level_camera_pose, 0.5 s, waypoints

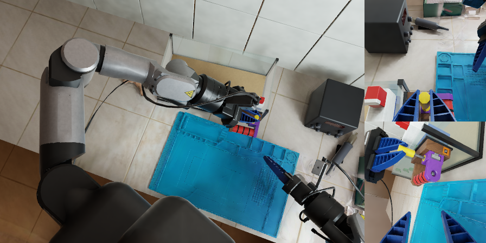R 261 940 140, -62 24 75, 46 88 11, 38. L 220 899 266, 82 53 -21, -26 2 -97, 12. Camera 1055, 0 96 27, 100 0 0
R565735285438524575546588511038 L555725316582553479474502403012

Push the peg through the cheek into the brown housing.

R565735285438523575546588511038 L555727316582554479474501403000
